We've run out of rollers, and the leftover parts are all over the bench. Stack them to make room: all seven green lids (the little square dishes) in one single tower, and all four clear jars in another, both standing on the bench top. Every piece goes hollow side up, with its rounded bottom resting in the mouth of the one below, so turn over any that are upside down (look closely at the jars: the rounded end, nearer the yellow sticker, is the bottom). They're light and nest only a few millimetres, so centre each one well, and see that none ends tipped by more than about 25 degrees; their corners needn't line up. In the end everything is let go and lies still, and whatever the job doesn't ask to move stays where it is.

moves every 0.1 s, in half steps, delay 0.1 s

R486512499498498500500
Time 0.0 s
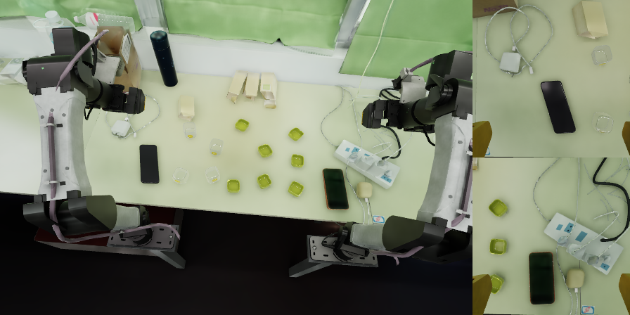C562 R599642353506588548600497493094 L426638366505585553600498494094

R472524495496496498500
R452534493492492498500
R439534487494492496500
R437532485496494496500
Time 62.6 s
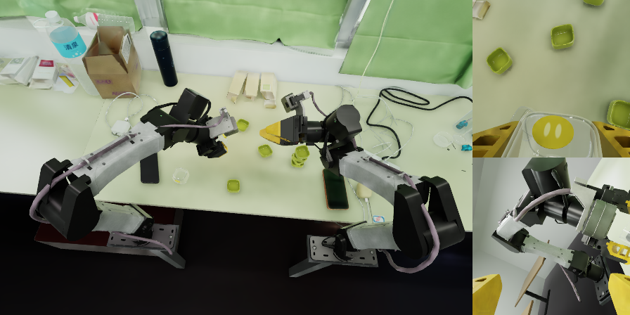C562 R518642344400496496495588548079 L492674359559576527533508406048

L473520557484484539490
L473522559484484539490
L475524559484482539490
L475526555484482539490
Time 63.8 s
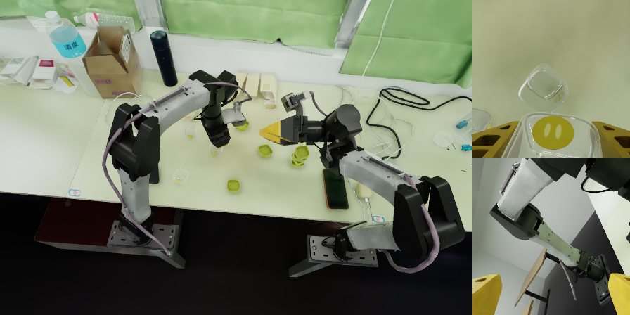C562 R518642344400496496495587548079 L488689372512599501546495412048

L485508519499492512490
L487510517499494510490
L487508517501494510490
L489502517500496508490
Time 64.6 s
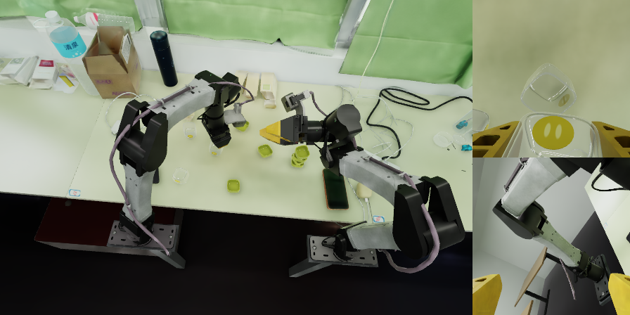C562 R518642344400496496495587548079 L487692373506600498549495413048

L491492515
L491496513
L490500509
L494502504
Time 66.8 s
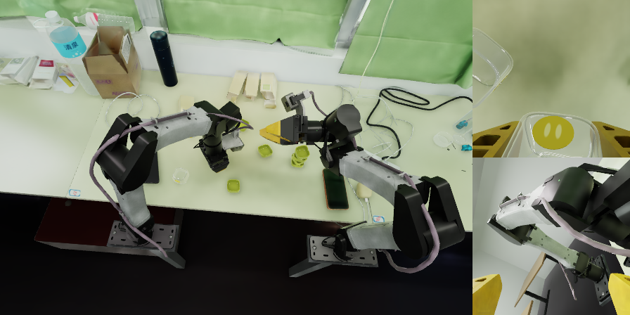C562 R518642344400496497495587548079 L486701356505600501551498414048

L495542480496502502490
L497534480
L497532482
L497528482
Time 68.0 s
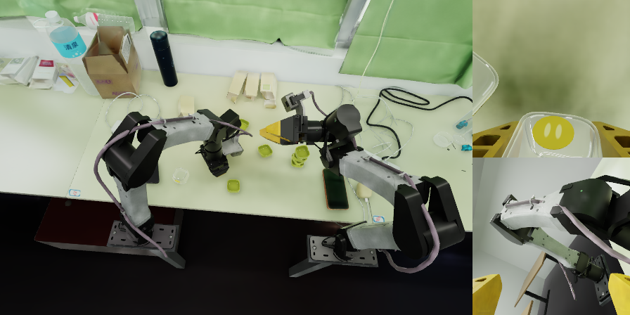C562 R518642344400496497495587548079 L485709355505600500552498414048

L499510486
L502504492
L502502496
hold
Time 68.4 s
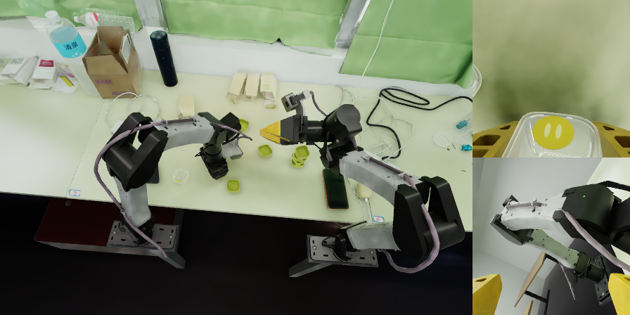C562 R518642344400496497495587548079 L485710353504600499551498414048

hold
hold
L500498500500500500514
L500498500500500500507
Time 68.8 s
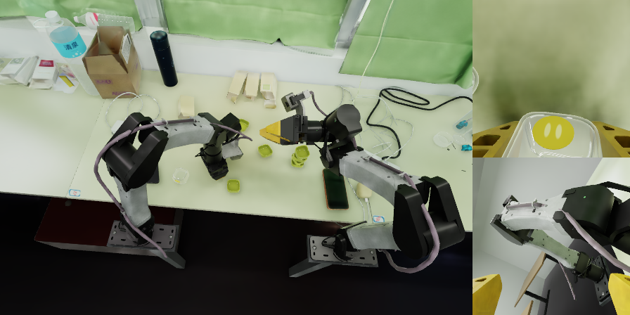C562 R518642344400496497495587548079 L485711353504600499551498414050

L500496500500500500523
L500492500500500500517
L500480500500500500510
L500470502
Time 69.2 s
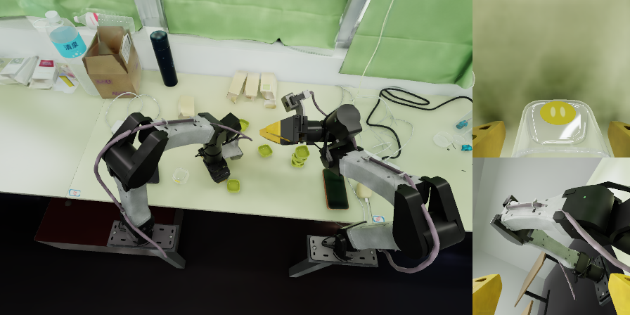C562 R518642344400496497495587548079 L485711353504600499551498414074

L504470504
L511472511504500496500
L513472515506500494500
L513474513506500494500
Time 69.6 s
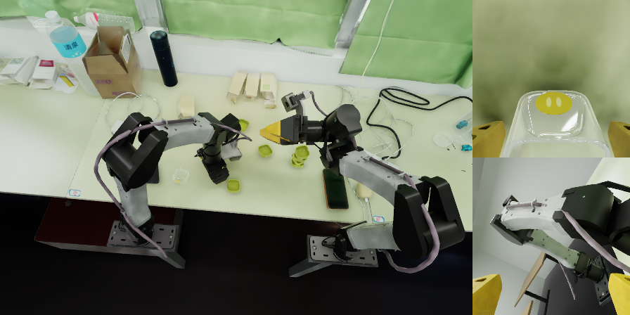C562 R518642344400496497495587548079 L484710352502600497551497414074

L511474513506500496500
L511474513506500496500
L509478512506500496500
L506484506
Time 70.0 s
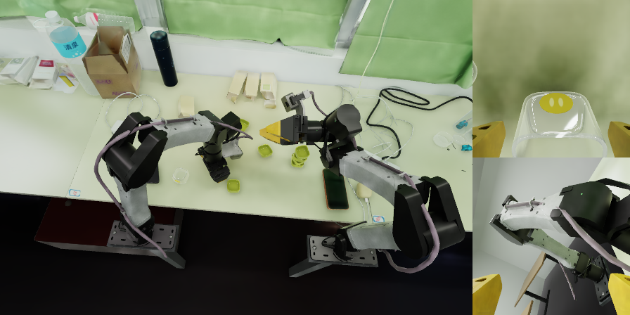C562 R518642344400496497495587548079 L485709353503600498551497414074

L502490504
L502494502
hold
hold
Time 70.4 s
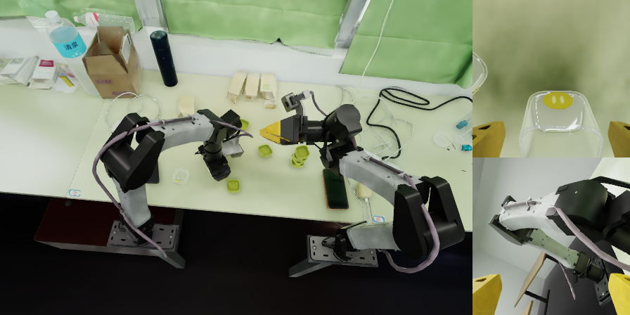C562 R518642344400496497495587548079 L485707354504600500551498414074

hold
L500500500500500500465
L500500500500500500465
L500500500500500500483
L500500500500500500493
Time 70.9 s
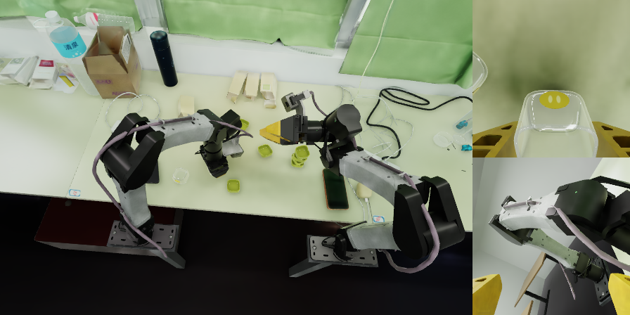C562 R518642344400496497495587548079 L485707354504600500551498414046

L500500500500500500493
L500500500500500500493
L500484500
L500468500
L502444506
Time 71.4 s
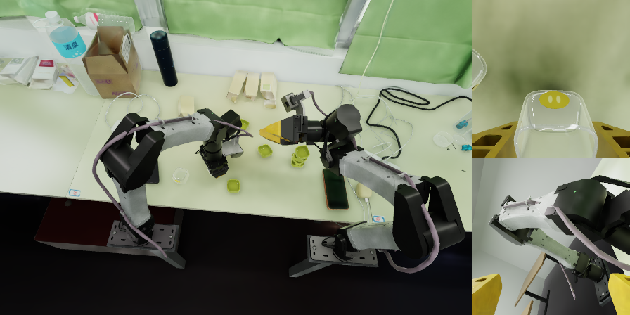C562 R518642344400496497495587548079 L485706353503600499551497414046

L505430512
L506414536
L505404558
L506424578
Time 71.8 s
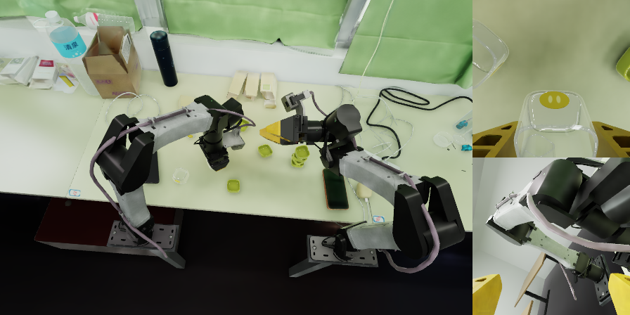C562 R518642344400496497495587548079 L486692355503600499550497414046

L500460584
L496496574494502504490
L493514552492504506490
L494530542494504504490
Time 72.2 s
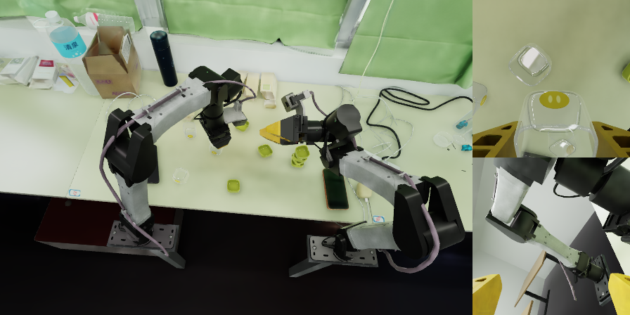C562 R518642344400496497495587548079 L487680367506600503551499414046

L494542536494502504504
L494552534492500506500
L494552530492500506490
L495548528494500504490
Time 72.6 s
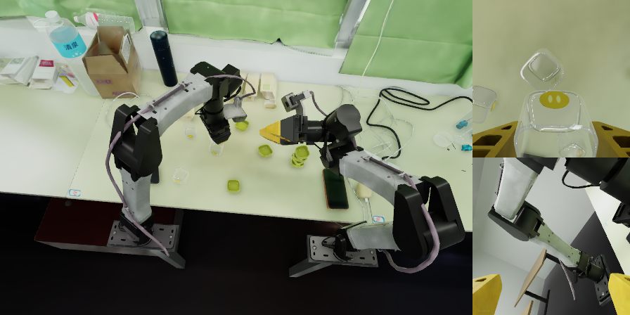C562 R518642344400496497495587548079 L487682371505600501550498413046

L495540526496500502504
L495538522
L495542518496500502490
L495546514
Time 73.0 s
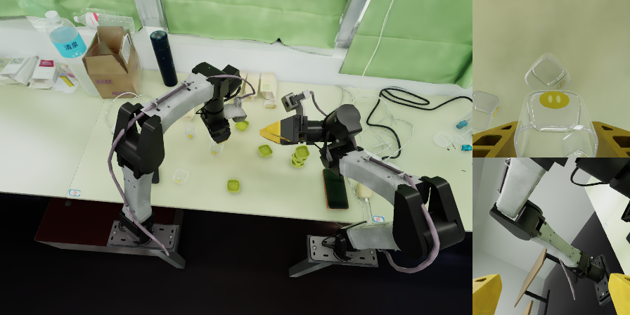C562 R518642344400496497495587548079 L487684373505600501549498413046

L491552511494500504504
L488552505490498507500
L484552501488498509490
L484548501488498509490
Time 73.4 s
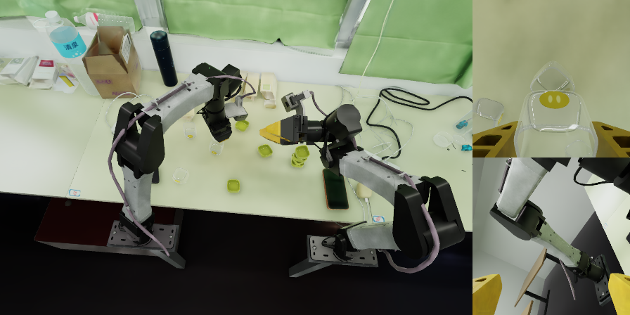C562 R518642344400496497495587548079 L488684375507600504549500413046

L484546501490498509504
L484544501490498507500
L486544499490498507490
L488538499490498507490
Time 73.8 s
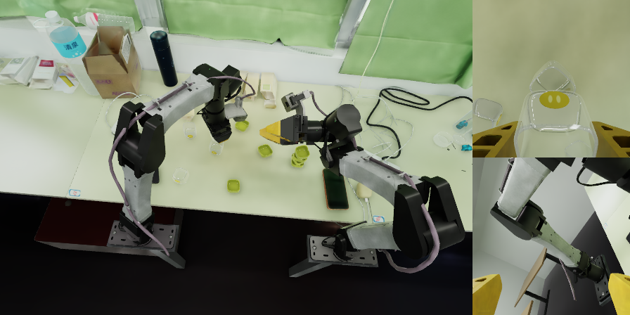C562 R518642344400496497495587548079 L487686375506600502549499413046

L494524498494500504504
L498510500
L498500500500500500490
hold
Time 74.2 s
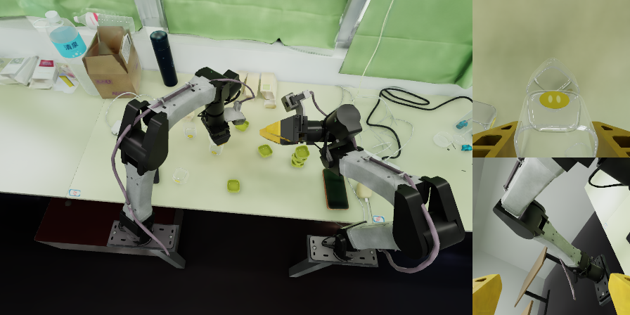C562 R518642344400496497495587548079 L486690375504600499550497413046

L500498500500500500504
hold
L500498500500500500490
L500512500
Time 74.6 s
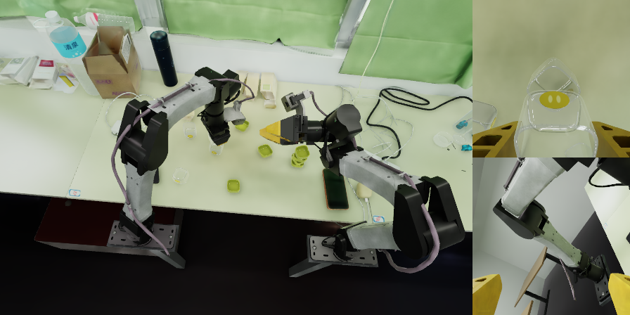C562 R518642344400496497495587548079 L486690375504600499550497413046

L500522500500500500504
L498524498
L496522498500500500490
L498520500
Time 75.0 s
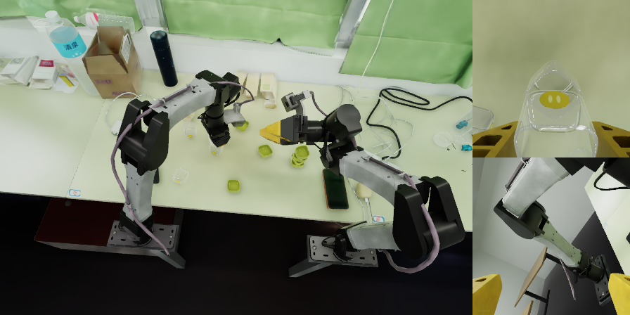C562 R518642344400496497495587548079 L486693375504600499550497413046

L498518498500500500504
L498512500
L498514500500500500490
L500516500
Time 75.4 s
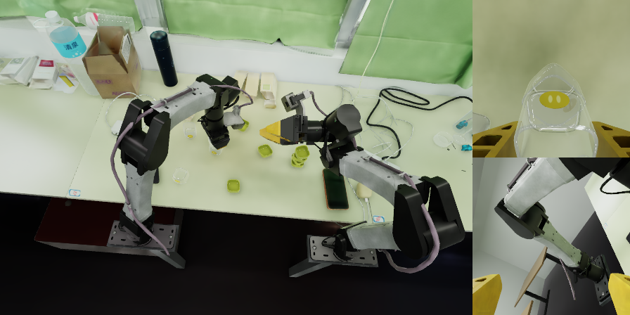C562 R518642344400496497495587548079 L486696375504600499550497413046

L500512498500500500504
L498506498
L500502500500500500490
hold
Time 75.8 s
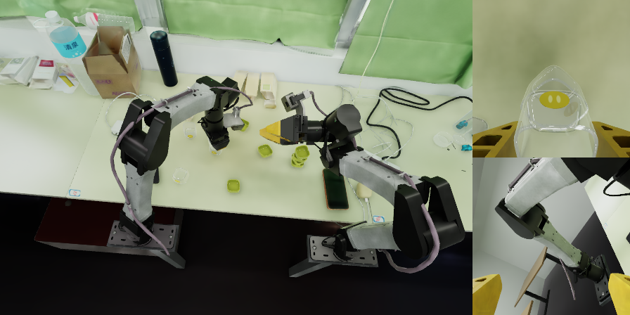C562 R518642344400496497495587548079 L486698375504600499550497413046

L500502500500500500504
L500502500500500500536
L500502500500500500536
L500502500500500500520
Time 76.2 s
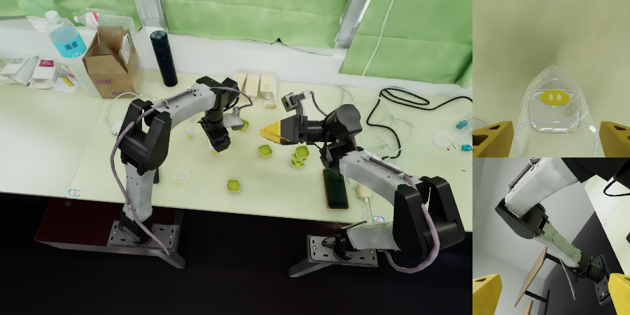C562 R518642344400496497495587548079 L486698375504600499550497413071

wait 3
L500482500
L500464500
L502440504
L507418512
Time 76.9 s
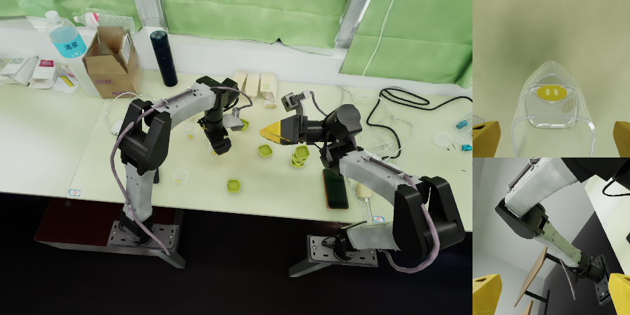C562 R518642344400496497495587548079 L485697374503600497550496413081

L501420522508486496500
L489430525508470496500
L476446529506456498500
L468458532506448498500
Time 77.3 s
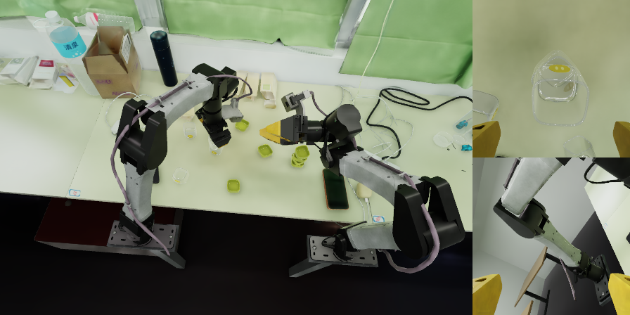C562 R518642344400496497495587548079 L484688376503600498555497417081

L464468536506444498500
L462474534504442498500
L462480534504442498500
L462484534504442498500
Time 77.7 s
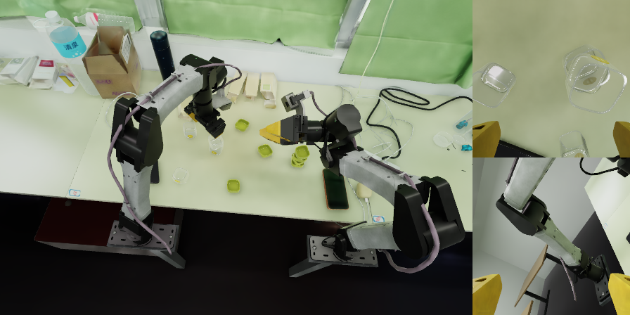C562 R518642344400496497495587548079 L477684381503600500576497435081

L462492532502442498495
L464496534502442498495
L464500534502442498494
L466504534502442500500
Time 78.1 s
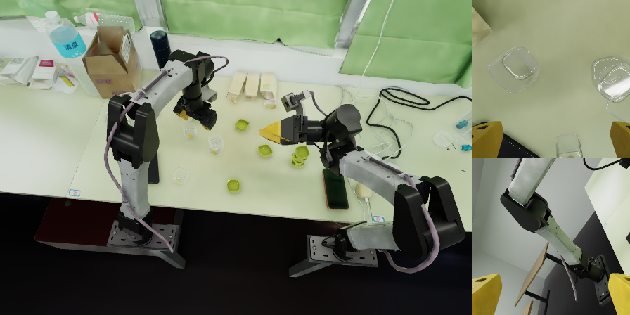C562 R518642344400496497495587548079 L469685386503600501591498458076

L468510532502442500500
L472514532504444498500
L485508525506458498500
L489514515502462498500
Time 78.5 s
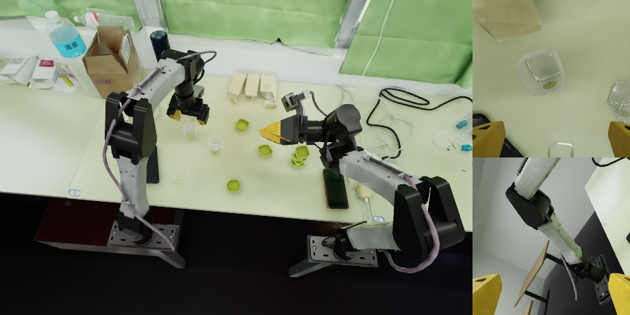C562 R518642344400496497495587548079 L463688390502600502599498484074

L492522506500466500500
L492528504498466500500
L492524502496470500500
L494522502496476500500
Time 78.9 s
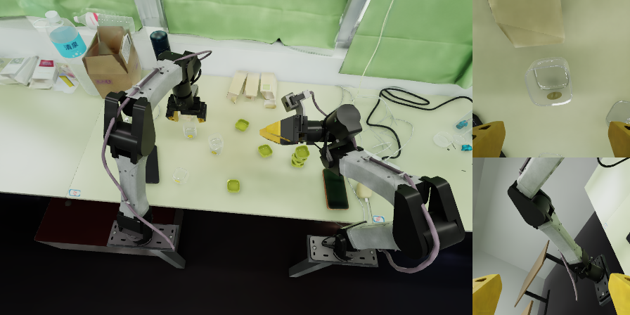C562 R518642344400496497495587548079 L462691392502600503600498500074

L498520500498478500500
L498522500498480500500
L500522498498482500500
L500518498498486500500
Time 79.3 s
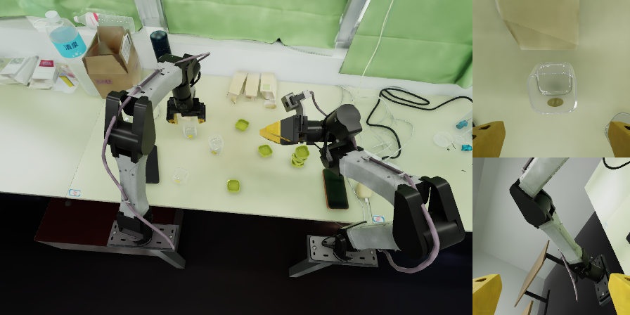C562 R518642344400496497495587548079 L461694393501600503600499509074

L500512498498488500500
L500506498498492500500
L500504500498494500500
L500504500
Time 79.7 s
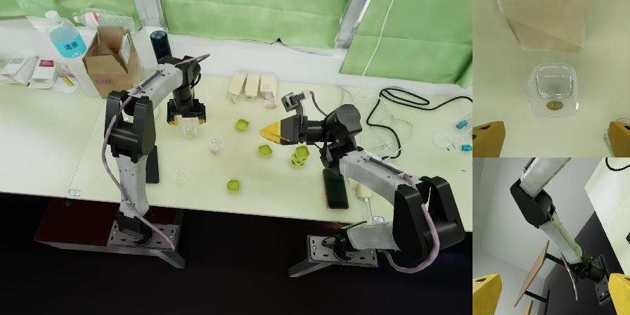C562 R518642344400496497495587548079 L461695393501600503599499512074

L500504500
hold
hold
hold
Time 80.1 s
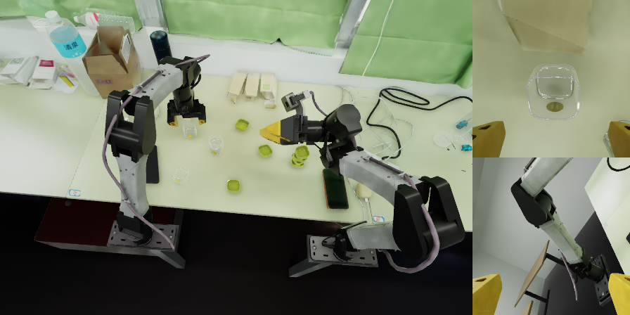C562 R518642344400496497495587548079 L461696393501600502599499514074

hold
L500516502
L500532504
L498538502
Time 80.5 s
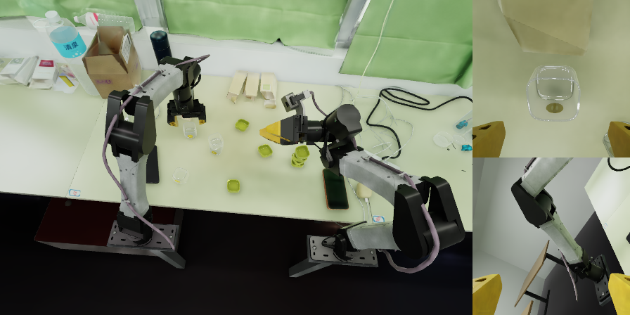C562 R518642344400496497495587548079 L461696393501600503599499515074

L496540496
L498534498
L498528498
L500526498
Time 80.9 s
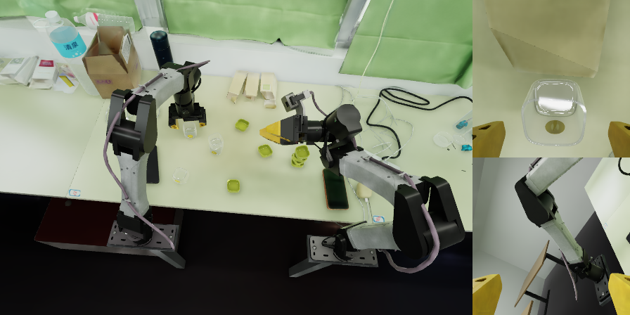C562 R518642344400496497495587548079 L461702394501600503599499515074

L500522496
L500522496
L500522496
L500522496
